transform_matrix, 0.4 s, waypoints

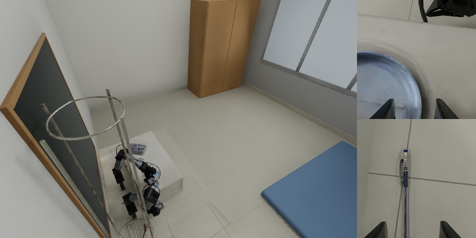R 230 -309 110, 52 16 -84, 7 -99 -14, 39. L 256 -143 323, 1 -43 -90, -99 -11 4, 30. Camera -22 -1112 1944, 42 67 -61, 84 -54 0
right matrix: 0.854 0.067 0.515 0.230 -0.018 -0.987 0.158 -0.309 0.519 -0.144 -0.842 0.110; gripper: 0.039
left matrix: 0.119 -0.993 0.013 0.256 -0.896 -0.113 -0.430 -0.143 0.428 0.039 -0.903 0.323; gripper: 0.030

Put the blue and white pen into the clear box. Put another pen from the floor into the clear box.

right matrix: 0.864 0.067 0.500 0.221 -0.033 -0.981 0.189 -0.301 0.503 -0.180 -0.845 0.104; gripper: 0.038
left matrix: 0.119 -0.992 0.044 0.262 -0.908 -0.127 -0.399 -0.138 0.401 0.007 -0.916 0.305; gripper: 0.032
